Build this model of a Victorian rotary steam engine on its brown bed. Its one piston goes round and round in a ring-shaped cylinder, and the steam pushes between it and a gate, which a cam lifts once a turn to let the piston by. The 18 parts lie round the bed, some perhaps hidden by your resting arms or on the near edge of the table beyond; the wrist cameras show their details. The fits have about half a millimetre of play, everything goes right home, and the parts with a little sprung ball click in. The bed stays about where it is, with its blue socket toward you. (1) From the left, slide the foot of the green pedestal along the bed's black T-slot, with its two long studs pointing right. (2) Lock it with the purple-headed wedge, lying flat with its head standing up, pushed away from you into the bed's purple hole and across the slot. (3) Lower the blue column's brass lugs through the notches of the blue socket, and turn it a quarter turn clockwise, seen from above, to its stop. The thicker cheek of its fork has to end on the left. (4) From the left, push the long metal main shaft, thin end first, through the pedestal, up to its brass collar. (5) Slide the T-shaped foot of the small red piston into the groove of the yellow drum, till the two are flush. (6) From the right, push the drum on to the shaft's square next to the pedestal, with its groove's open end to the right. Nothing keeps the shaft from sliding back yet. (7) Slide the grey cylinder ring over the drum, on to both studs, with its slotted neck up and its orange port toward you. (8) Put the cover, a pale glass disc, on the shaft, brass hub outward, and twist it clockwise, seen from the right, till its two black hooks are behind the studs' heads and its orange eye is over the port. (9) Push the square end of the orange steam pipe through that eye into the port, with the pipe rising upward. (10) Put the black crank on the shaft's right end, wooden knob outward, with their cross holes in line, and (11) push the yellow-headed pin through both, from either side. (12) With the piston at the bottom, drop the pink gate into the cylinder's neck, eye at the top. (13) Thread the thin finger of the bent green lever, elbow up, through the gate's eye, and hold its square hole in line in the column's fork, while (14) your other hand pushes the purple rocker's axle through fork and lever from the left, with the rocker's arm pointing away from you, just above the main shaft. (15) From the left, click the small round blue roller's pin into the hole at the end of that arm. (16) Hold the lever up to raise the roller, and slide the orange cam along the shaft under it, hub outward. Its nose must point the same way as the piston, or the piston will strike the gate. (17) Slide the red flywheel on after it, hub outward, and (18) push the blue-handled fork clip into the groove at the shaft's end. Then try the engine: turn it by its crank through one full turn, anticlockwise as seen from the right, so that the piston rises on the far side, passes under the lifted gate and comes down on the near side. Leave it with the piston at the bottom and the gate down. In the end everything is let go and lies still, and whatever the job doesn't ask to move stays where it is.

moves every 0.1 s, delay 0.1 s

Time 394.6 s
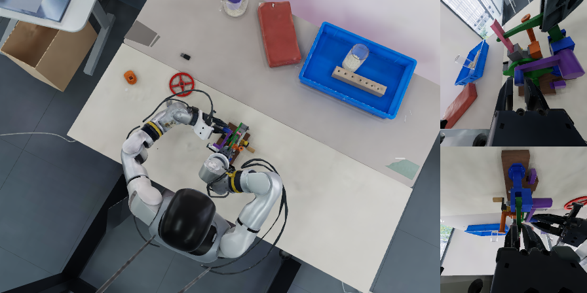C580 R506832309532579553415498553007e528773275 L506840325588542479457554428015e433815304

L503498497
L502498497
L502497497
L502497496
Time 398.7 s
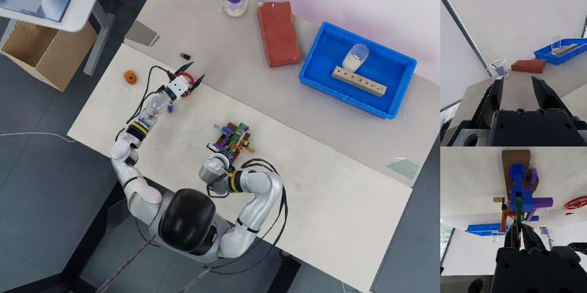C580 R506832309532579553415499553007e528773275 L479820375567506574570527434047e425814301

L458512523492478495500
L457514521492478495500
L457516518491478496500
L456517516491478496500
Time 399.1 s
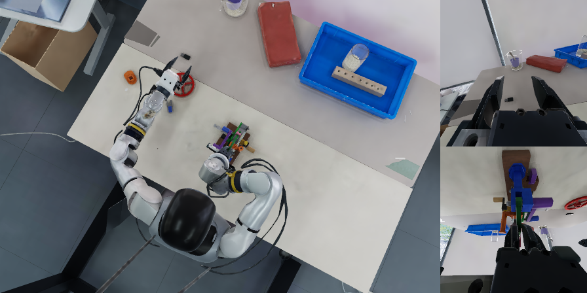C580 R506832309532579553415499553007e528773275 L467824381547510588586516452047e425815300

L469513510494485498500
L468514509494485498500
L465517508492484498500e495497499
L470515506493487499500e495496499
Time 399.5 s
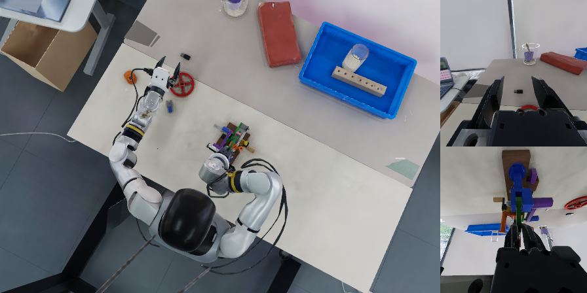C580 R506832309532579553415499553007e528773275 L456829384531515594594508468047e424815299

L468518503492486499500
L466519502492485499500
L469516501494487500500
L467517500493486500500
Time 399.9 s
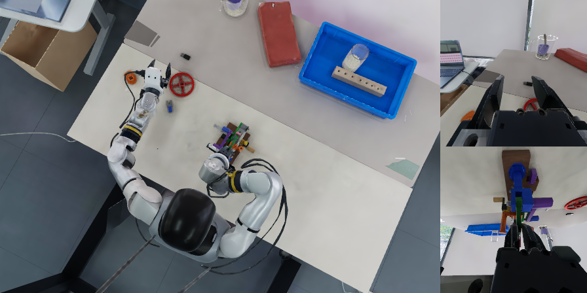C580 R506832309532579553415499553007e528773275 L448836385517524596598503482047e423815298

L464519498492484499500
L469517498492487500500
L468519496492487500500
L466523493491486500500
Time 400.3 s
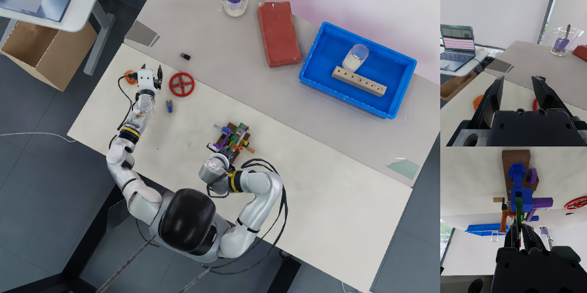C580 R506832309532579553415499553007e528773275 L439841384504532595600500496047e422816297

L468520493492487500500
L471520491491487500500
L472520489491488501500
L471521488491488501500
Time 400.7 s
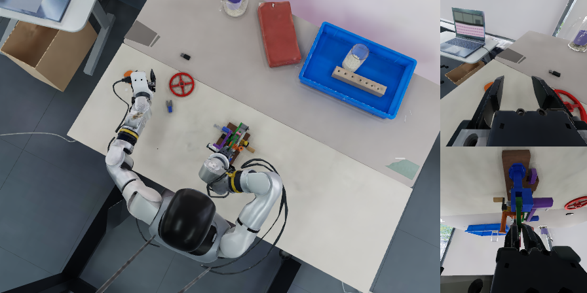C580 R506832309532579553415499553007e528773275 L430849380490542590599499511047e421817296

L480514492494492501500
L482510494496493501500
L482511493495494502500
L482511493495494502500
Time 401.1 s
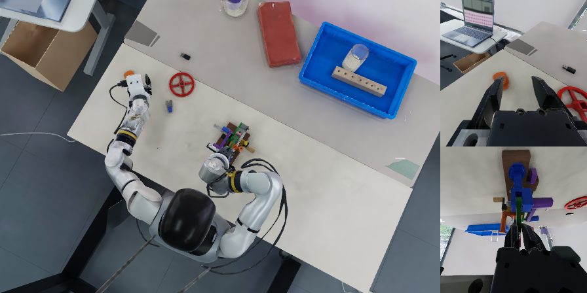C580 R506832309532579553415499553007e528773275 L426852378484547587598498519047e421818295

L484510494496495502500
L484508495497495502500
L486507495497495502500
L486507495497495502500
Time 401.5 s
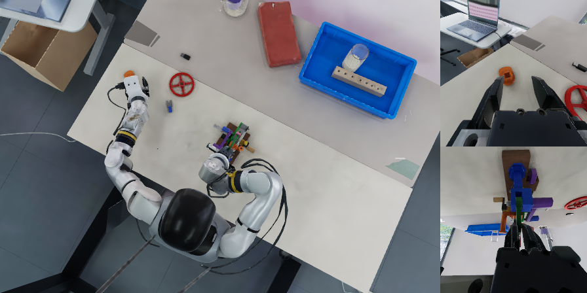C580 R506832309532579553415499553007e528773275 L423855376479550584597499524047e420818295

L487507495496496502500
L487507495497496502500
L489505496497498502500
L490502498499498502500
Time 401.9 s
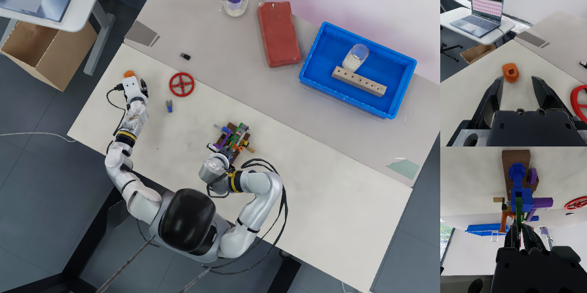C580 R506832309532579553415499553007e528773275 L421857375477553582596499528047e420818295

L492501498
L492500499500499503500
L493500499
L493500499
L494500499
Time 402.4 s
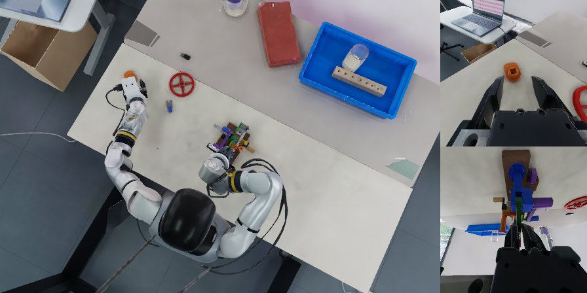C580 R506832309532579553415499553007e528773275 L420858375476553581596499529047e420818295

L495500499
L497499500
L498499500
hold
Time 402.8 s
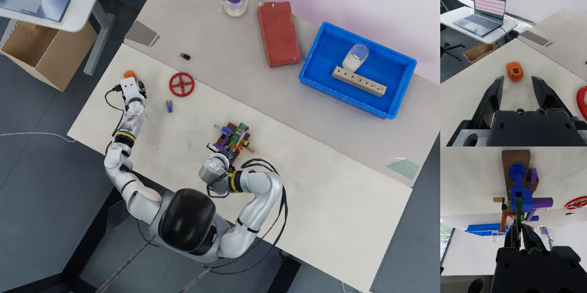C580 R506832309532579553415499553007e528773275 L419858374475553581596501529047e420818294

hold
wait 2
L499505505
L497508509
L496511511500500501500
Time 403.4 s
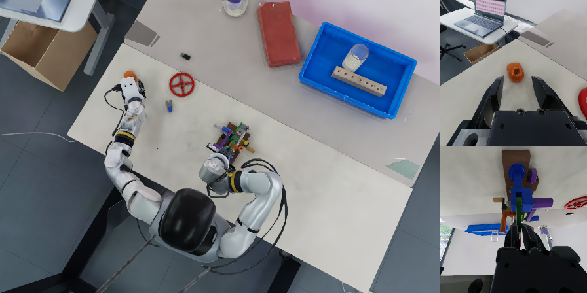C580 R506832309532579553415499553007e528773275 L419859376475553581596501529047e421819295

L497508506
L498508504
L500506505
L501507506
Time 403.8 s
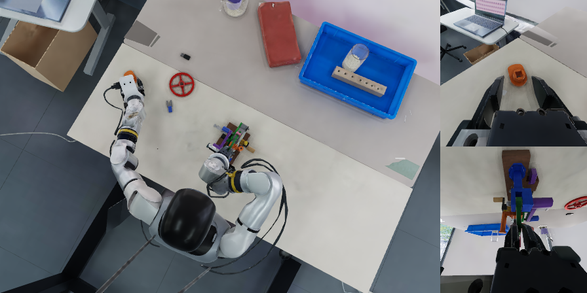C580 R506832309532579553415499553007e528773275 L417861378474553581596501529047e426819298

L500507505
L500508505
L501507505
L500505503
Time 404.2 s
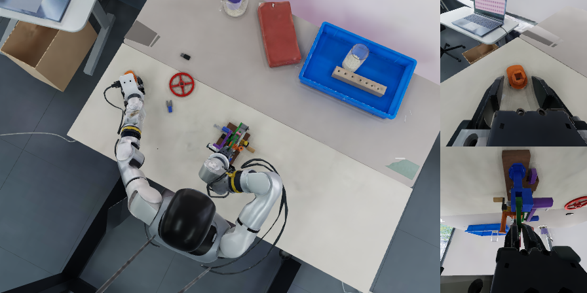C580 R506832309532579553415499553007e528773275 L417863380475553581596501530047e430819300

L500503500
L502501500500501501460
L505500501500502501460
L504500501500502501467
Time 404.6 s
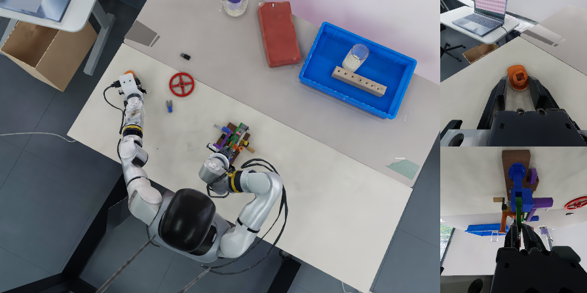C580 R506832309532579553415499553007e528773275 L416864380474552581595501530028e432819301

L504500501500502501478
L503501501499501500478
L503501500499501500478
hold
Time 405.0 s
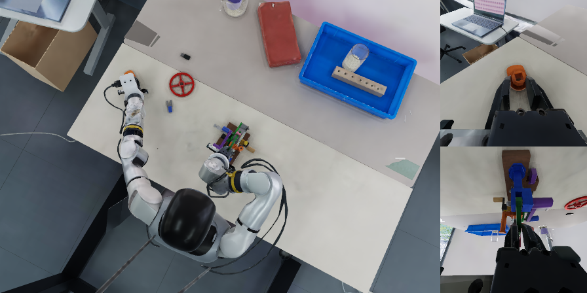C580 R506832309532579553415499553007e528773275 L417864380474552581596502529023e432819301

hold
hold
hold
hold
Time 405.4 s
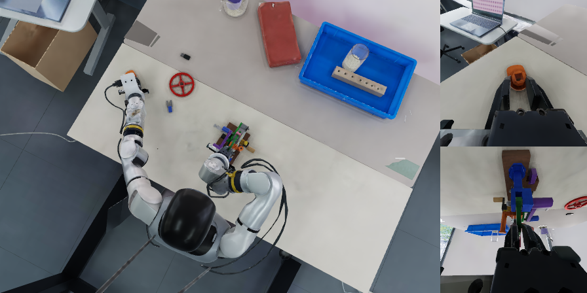C580 R506832309532579553415499553007e528773275 L418864380475553581596502528023e430818300

L503488487499502500490
L508475474498504500490
L521477465497509498490
L539483468499513493490
L529490470499511494490
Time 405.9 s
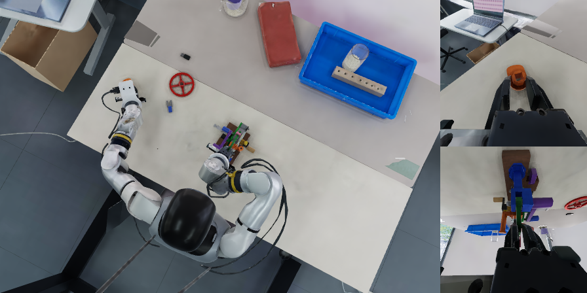C580 R506832309532579553415499553007e528773275 L419860368479557580598507520023e416817291

L522490470501509495490
L521490470503507495490
L519491470503506495490
L518489471505504495490
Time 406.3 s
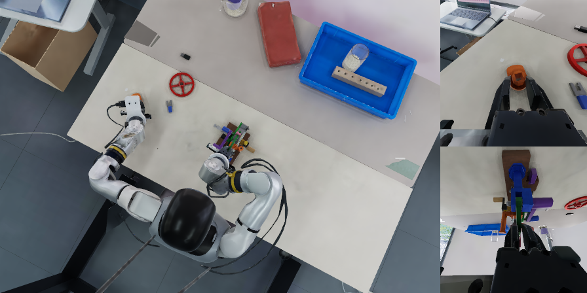C580 R506832309532579553415499553007e528773275 L424861356488560579599506511023e409815283

L517489470506503496490
L516489471507502496490
L515488475509501498490
L513490479509500498490
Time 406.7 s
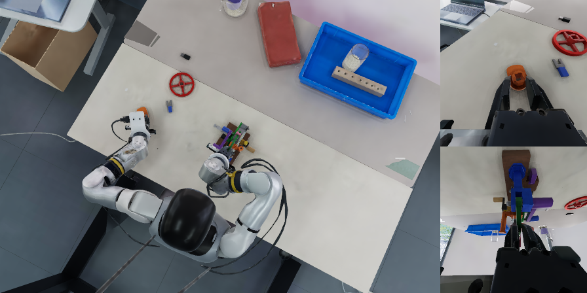C580 R506832309532579553415499553007e528773275 L430861343493558581600502507023e405814275

L511493481508500499490
L508495484506500500490e498501491
L506495488505500500490e498500494
L503500493503500499490
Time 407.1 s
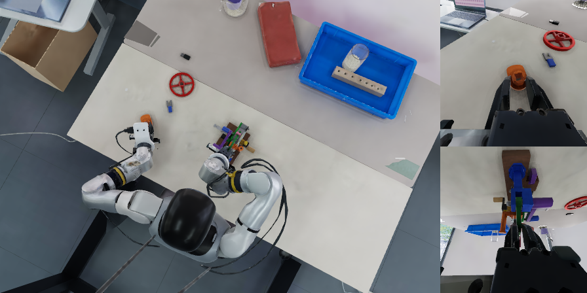C580 R506832309532579553415499553007e528773275 L434860337493553584600502507023e404816272

L501503496
L499506498
L498506499
L499506500
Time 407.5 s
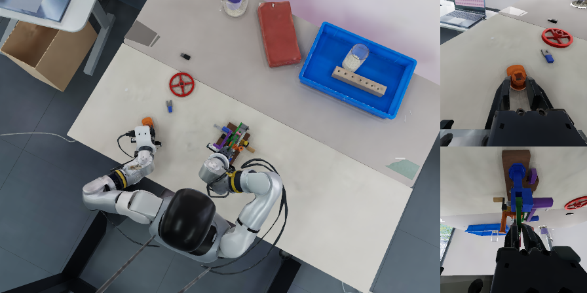C580 R506832309532579553415499553007e528773275 L434863335493553585600501507023e405817271

L500506500
L499503501
L499503499
L498503498
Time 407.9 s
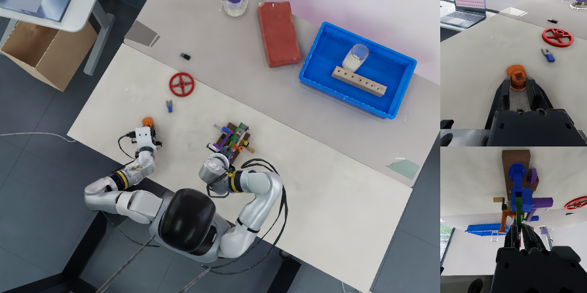C580 R506832309532579553415499553007e528773275 L434863336493551586600500507023e405818270

L498503498
L498503498
L498503498
L498503498
L498503498
L498503498
L499501499
L499499500
L499499500500500501516
L499499500500500500516
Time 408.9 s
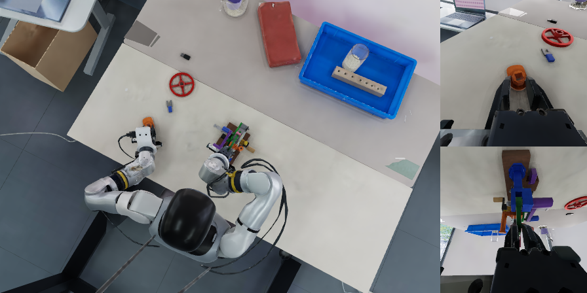C580 R506832309532579553415499553007e528773275 L434864336494551586600501506024e405818270

L499499501500499499513
L499498501
L498498501
L499497501
